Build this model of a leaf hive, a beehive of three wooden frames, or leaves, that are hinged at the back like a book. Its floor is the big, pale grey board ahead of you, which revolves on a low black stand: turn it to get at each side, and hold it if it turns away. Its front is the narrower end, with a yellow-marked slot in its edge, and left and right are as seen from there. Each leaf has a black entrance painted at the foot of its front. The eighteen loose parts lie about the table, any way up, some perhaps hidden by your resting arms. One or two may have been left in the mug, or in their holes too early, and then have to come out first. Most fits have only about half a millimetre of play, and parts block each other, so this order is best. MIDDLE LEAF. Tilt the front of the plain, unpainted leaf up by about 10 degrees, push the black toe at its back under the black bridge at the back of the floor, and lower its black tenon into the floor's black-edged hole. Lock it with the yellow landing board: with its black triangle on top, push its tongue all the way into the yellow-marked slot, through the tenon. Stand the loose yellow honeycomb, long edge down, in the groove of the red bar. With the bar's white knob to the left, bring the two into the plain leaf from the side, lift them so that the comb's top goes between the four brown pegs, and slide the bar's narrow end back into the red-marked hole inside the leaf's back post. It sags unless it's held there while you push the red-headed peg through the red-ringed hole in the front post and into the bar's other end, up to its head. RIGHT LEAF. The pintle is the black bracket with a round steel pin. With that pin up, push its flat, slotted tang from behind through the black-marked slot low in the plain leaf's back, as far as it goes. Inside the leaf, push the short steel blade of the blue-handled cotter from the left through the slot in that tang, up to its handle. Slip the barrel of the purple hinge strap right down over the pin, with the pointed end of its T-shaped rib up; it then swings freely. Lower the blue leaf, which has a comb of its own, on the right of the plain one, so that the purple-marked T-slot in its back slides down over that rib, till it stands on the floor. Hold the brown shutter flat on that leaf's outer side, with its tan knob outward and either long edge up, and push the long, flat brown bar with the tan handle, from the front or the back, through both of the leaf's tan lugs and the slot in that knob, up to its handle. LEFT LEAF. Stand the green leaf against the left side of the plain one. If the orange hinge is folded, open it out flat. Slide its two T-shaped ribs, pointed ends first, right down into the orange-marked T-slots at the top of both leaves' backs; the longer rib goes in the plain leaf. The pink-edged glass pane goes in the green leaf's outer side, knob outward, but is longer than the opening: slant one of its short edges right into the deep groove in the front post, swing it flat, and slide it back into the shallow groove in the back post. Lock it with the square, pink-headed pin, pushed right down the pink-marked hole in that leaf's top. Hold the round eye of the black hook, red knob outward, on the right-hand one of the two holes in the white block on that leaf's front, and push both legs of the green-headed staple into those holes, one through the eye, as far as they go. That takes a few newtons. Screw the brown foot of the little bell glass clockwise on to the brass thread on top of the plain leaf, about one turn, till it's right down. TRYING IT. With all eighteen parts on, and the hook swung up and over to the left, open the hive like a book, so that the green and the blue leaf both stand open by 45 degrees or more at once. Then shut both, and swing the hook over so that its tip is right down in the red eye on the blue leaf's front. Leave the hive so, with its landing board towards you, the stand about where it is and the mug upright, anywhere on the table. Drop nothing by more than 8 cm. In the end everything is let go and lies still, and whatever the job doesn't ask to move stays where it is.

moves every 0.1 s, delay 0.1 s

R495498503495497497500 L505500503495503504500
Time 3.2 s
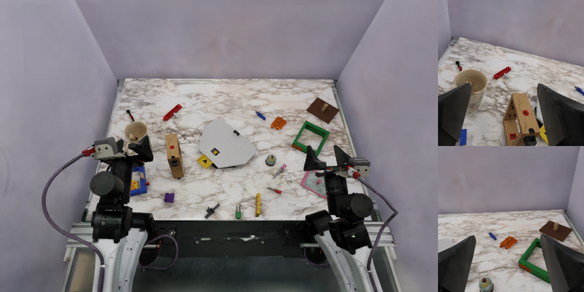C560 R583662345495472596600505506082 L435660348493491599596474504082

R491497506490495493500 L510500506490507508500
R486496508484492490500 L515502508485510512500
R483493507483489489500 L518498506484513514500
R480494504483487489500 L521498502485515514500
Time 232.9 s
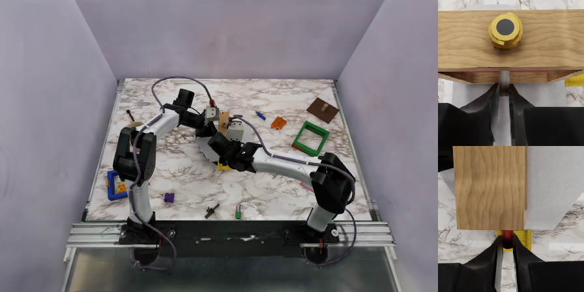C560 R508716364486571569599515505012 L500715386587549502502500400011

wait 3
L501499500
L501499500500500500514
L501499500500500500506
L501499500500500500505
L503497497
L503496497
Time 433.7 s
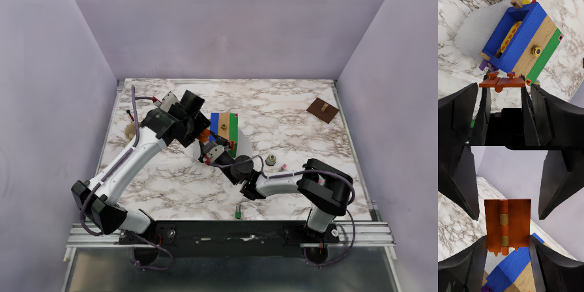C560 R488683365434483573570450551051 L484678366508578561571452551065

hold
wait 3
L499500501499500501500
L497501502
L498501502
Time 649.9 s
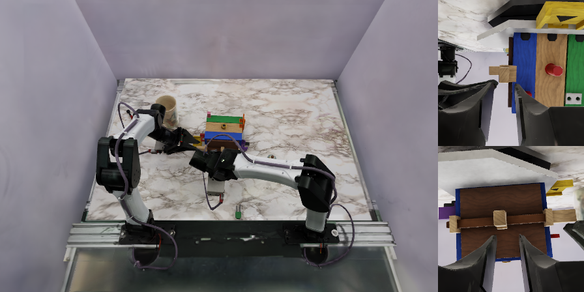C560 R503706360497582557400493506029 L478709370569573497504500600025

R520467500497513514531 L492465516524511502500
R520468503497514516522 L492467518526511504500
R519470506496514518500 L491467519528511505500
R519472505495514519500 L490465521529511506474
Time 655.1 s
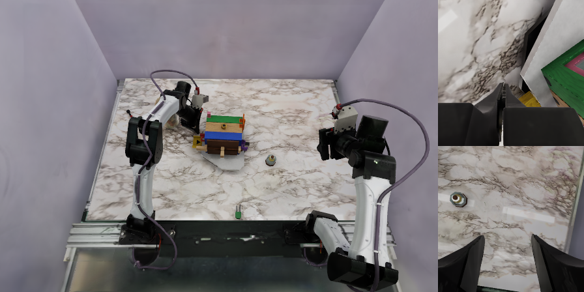C560 R593677354489564576597489523060 L479732400547587515579466450000

R488515497492497510500 L500497500
R488515498492497509500 L499498500
R489515498493497508500
R489514498493497508500
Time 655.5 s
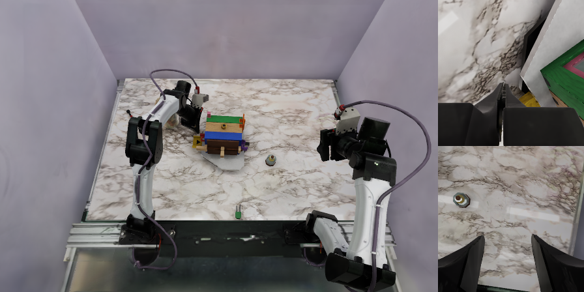C560 R592677353488564576597492522060 L479732401547587516579466450000

R491513498494497507500
R493510498495497505500
R496507500497498503500
R499504500
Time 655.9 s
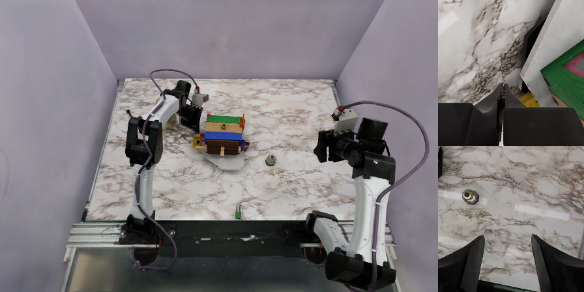C560 R590680353482567572597499525060 L479732401547587516579466450000

hold
R501498500
R501498501
hold
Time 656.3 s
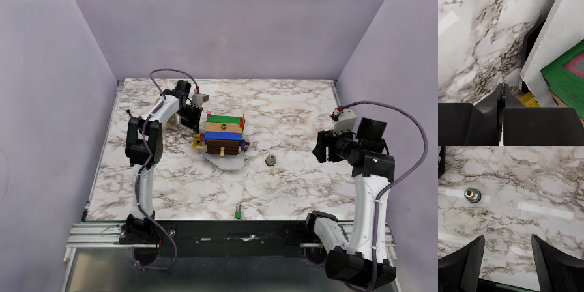C560 R590680353481567572597500525060 L479732401547587515579466450000

hold
R501498501
hold
R501499501
R501499501
R502499501
R502499501
R502499501
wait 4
L500499492
L500499485
L497499477500493499500
L495498472501486499500
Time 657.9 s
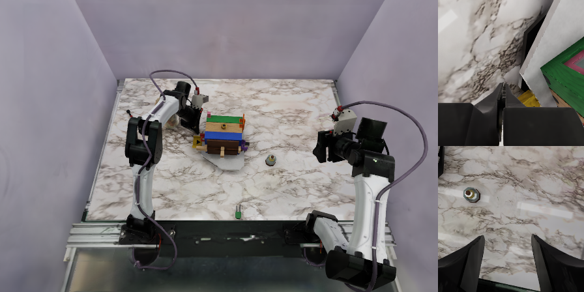C560 R590681353482567572597500525060 L478733397547587514580465451000

L495496474502479499500
L495497473501474499500
L497500473499472499500
L499504472498471499500
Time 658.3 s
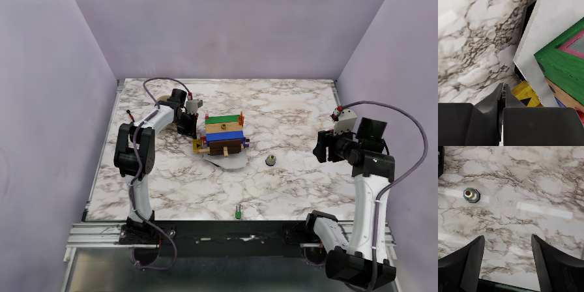C560 R590680353482567572597500525060 L476730390544586527588466466000

L502505471497470500500
L503506470497470500500
L506506470497470499500
L508506470498470499500
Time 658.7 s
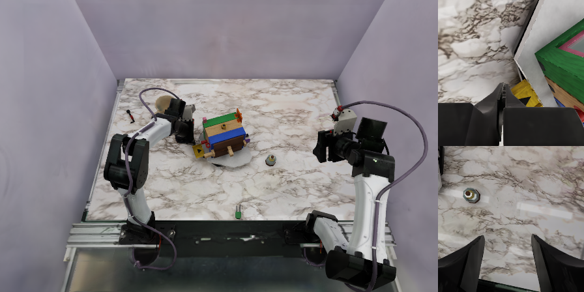C560 R590680353482567572597500525060 L475730382535586537594466490000

L511505470498470498500
L512505471498470498500
L514505472498470497500
L514506474499469497500
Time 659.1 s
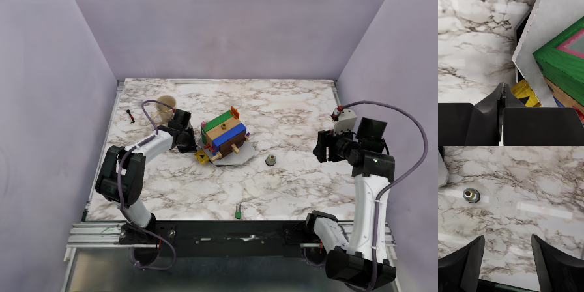C560 R590680353482567572597500525060 L478730374524586544593467515000

L515506475499469497500
L516506476500468497500
L517506477500468497500
L516507477499468498500
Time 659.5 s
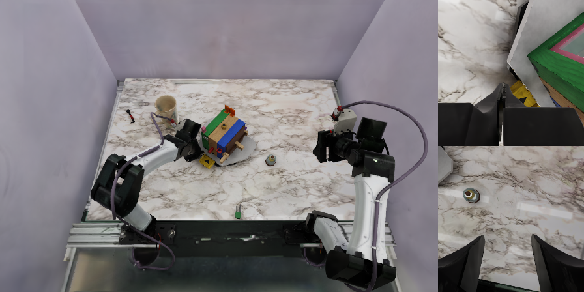C560 R590680353482567572597500525060 L483729367512586549586466538000

L516507477499468498500
L516507479499467498500
L510506485500475498500
L509506488499476499500
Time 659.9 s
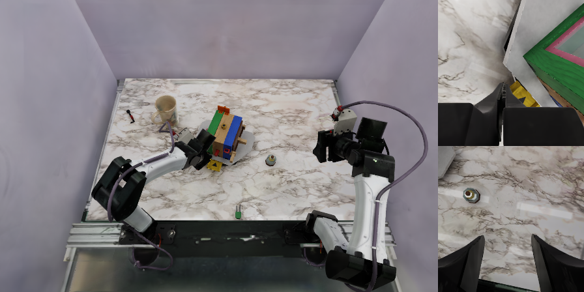C560 R590680353482567572597500525060 L489729361502586551573464558000

L507507490499478500500
L506507492499481502500
L509508492499484501500
L508508493499485501500
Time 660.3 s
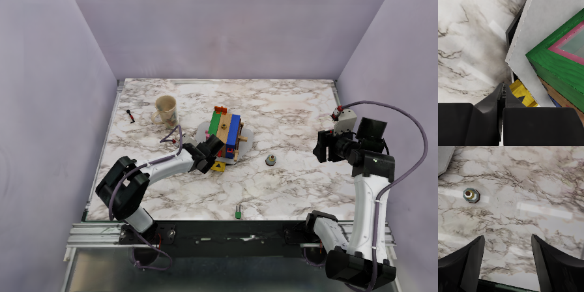C560 R590680353482567572597500525060 L492729359495587550562464570000

L507508493500486502500
L508507493500487502500
L508507494500488501500
L508507494500488501500
